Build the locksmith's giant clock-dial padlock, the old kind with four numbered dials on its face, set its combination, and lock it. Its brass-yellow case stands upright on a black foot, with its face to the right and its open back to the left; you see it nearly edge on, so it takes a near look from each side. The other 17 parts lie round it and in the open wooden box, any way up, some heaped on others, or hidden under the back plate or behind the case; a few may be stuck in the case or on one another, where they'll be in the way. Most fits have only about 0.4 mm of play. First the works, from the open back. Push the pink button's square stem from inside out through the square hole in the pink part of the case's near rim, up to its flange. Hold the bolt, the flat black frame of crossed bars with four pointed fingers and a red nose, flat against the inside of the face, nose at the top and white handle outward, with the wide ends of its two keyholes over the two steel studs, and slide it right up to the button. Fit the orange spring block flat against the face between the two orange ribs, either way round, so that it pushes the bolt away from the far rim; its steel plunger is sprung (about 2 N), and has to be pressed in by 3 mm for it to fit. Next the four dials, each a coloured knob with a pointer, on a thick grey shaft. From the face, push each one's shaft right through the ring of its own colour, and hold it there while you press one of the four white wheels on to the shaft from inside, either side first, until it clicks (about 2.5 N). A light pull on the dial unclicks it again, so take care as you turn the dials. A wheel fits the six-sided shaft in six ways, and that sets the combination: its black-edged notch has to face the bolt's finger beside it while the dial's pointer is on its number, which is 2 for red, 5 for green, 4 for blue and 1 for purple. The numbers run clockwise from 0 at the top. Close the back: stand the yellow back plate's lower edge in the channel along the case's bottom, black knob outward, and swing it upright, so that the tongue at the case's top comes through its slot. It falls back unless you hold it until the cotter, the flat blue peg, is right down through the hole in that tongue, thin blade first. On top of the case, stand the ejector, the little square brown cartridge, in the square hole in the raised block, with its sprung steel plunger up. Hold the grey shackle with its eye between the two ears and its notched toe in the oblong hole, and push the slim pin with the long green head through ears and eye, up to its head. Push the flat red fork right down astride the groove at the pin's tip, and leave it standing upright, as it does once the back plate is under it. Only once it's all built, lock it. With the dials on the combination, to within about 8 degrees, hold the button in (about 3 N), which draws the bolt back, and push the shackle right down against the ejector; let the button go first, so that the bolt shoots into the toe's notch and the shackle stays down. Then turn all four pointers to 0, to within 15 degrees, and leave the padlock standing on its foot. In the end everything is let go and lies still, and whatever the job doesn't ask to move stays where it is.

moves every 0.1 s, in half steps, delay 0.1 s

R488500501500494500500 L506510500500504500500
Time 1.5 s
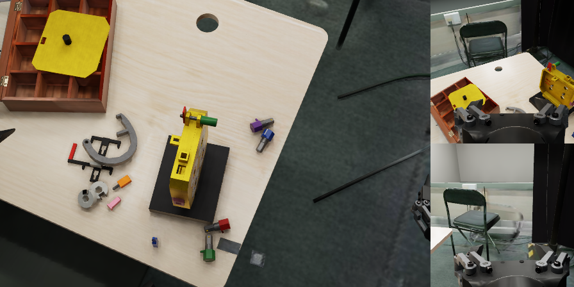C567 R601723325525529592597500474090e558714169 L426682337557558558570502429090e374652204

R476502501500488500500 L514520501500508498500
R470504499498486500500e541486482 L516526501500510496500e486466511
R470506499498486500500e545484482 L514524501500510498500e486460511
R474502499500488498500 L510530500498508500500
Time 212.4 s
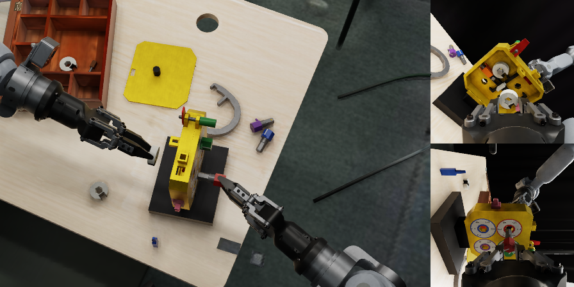C567 R503725325425500566499400499018e617680221 L476724335588532464501423436034e386639300

L509500486488496495490
L507498488488496497490
L507498488490498496490
L507498488490498496490
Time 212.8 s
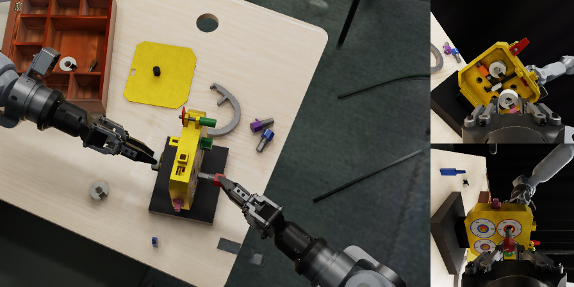C567 R503725325425500566499400499018e617680221 L478724332590525464500417444034e387640300

L506498490492498496490
L508498492
L510498494
L512498493
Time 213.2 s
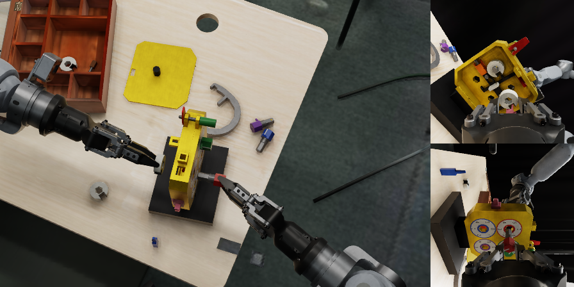C567 R503725325425500566499400499018e617680221 L479724331591522464500415447034e387641300

L512498495
L512498495
L512496495e496508494
L512496495e496508494
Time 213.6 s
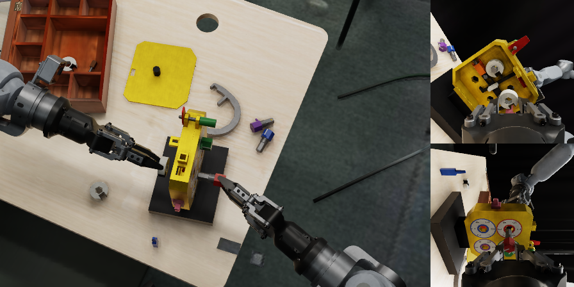C567 R503725325425500566499400499018e617680221 L481724330591522464500415447034e387641300

L512496497
L510498498498500500490
L506498498
L504498498
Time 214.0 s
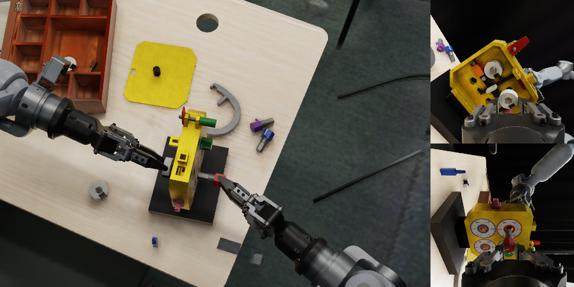C567 R503725325425500566499400499018e617680221 L483724330591522464500415448034e387641300

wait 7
R498498504
R496498506498496498490
R498498506
R504498506
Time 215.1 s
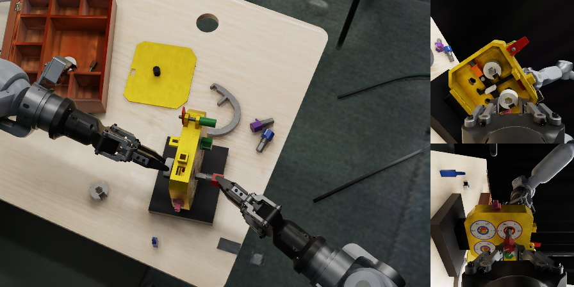C567 R502724326424501565499400499018e617680222 L483723329591522464500415448034e387642300

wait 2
R498500502
R496500502
R494500502
R494500502
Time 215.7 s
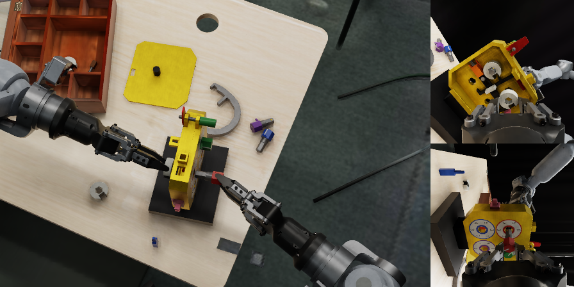C567 R502724326424501565499400500018e617680222 L483723329591522464500415448034e387642300

R492500502
R492500500
R492500500
R492502500
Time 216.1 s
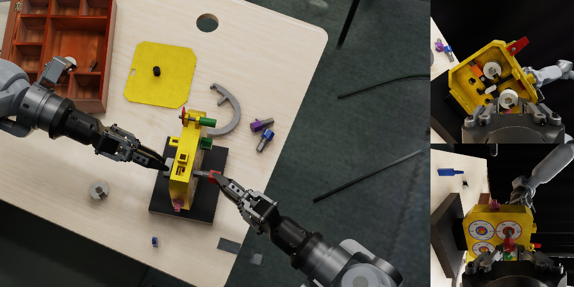C567 R501724327424501565498400500018e616680223 L483723329591522464500415448034e387642300

R488500503
R486502503
R488502503
R492502500
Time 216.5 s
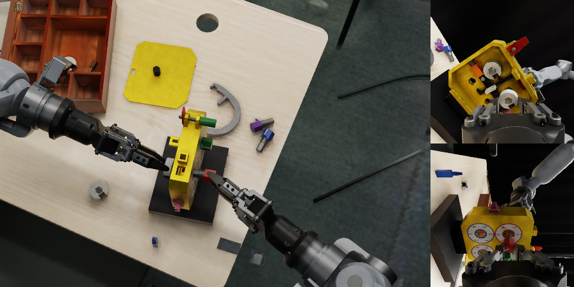C567 R498724327424501565499400499018e615681224 L483723329591522464500415448034e387642300

R494502500
R492502500
R492500500
R492500502514500497490
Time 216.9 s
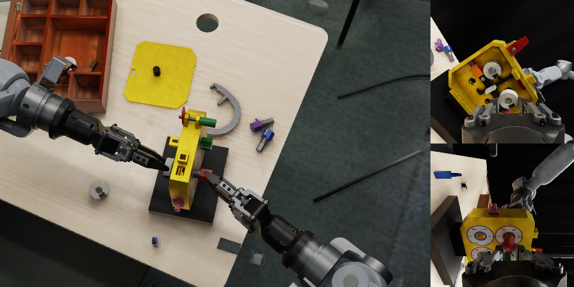C567 R497724327424501565498400499018e614682225 L483723329591522464500415448034e387642300

R492500502528500495490
R492502500530502495490
R496502500528502495490
R496502500528500495490
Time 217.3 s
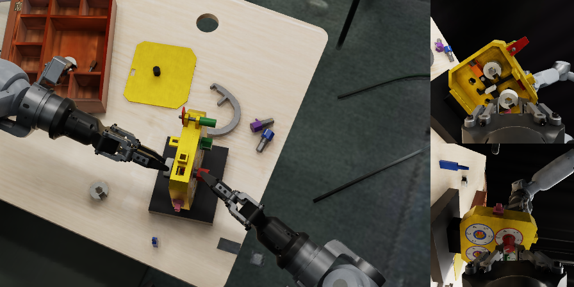C567 R496724327424492565495402482018e612685226 L483723329591522464500415448034e387642300

R496502500528500493490
R496502500526500493490
R496500500526500495490
R496502500526500495490
